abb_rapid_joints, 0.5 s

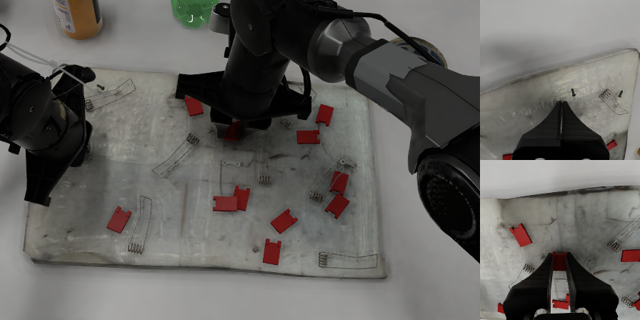R joints 33 132 -99 6 59 36, 378 -34 29, 2 13 -99, -9 -99 -13, 16. L joints -26 109 -57 4 26 -105, 342 142 27, 26 -12 -96, 93 -23 28, 0. Camera -3 4 710, 44 -6 -89, 0 -100 7
T_ROB_R: MoveAbsJ [32.9,131.6,-98.6,6.0,59.0,35.9], vmax, fine, tool0;
T_ROB_R: g_MoveTo 15.6;
T_ROB_L: MoveAbsJ [-26.4,108.5,-57.4,3.9,25.9,-104.8], vmax, fine, tool0;
T_ROB_L: g_MoveTo 0.0;

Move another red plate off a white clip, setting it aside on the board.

T_ROB_R: MoveAbsJ [32.9,131.6,-98.4,6.0,59.0,35.9], vmax, fine, tool0;
T_ROB_R: g_MoveTo 30.6;
T_ROB_L: MoveAbsJ [-26.1,109.7,-56.5,3.5,26.5,-104.7], vmax, fine, tool0;
